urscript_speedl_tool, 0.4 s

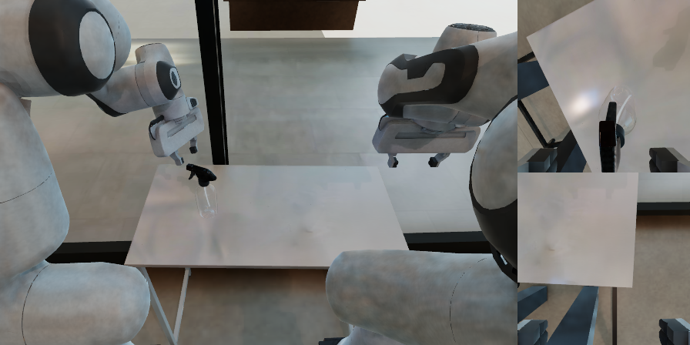R 343 479 545, -1 100 -3, 100 2 4, 78. L -190 592 696, 23 92 -32, 34 23 91, 63. Camera 814, 1 69 73, 100 -1 0

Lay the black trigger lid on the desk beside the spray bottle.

speedl(in_tool([0.000, 0.000, 0.000, 0.00, 0.00, 0.00]), a=5) # right
rq_move(0) # right
speedl(in_tool([0.002, 0.000, 0.034, 0.01, 0.01, 0.00]), a=5) # left
rq_move(89) # left
